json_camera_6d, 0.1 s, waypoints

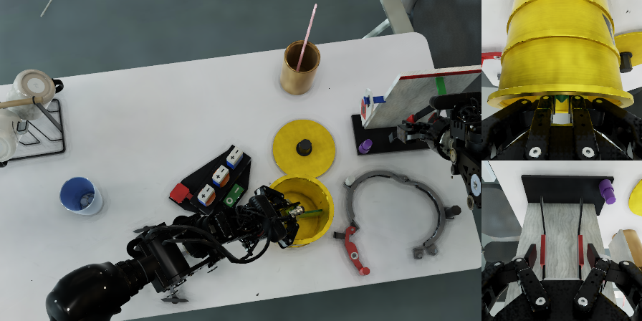R 384 -80 1119, -6 -28 96, -99 11 -3, 73. L 116 104 1113, 67 -11 74, -42 -88 24, 16. Camera 1219, 0 -27 -96
{"right": {"position": [0.384, -0.080, 1.119], "rotation": [0.096, 0.953, 0.288, -0.993, 0.110, -0.034], "gripper": 0.073}, "left": {"position": [0.116, 0.104, 1.113], "rotation": [-0.618, 0.469, 0.632, -0.417, -0.876, 0.242], "gripper": 0.016}}

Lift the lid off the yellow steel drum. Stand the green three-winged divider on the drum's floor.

{"right": {"position": [0.384, -0.080, 1.119], "rotation": [0.096, 0.955, 0.279, -0.993, 0.109, -0.034], "gripper": 0.044}, "left": {"position": [0.116, 0.105, 1.113], "rotation": [-0.619, 0.464, 0.634, -0.418, -0.878, 0.234], "gripper": 0.030}}
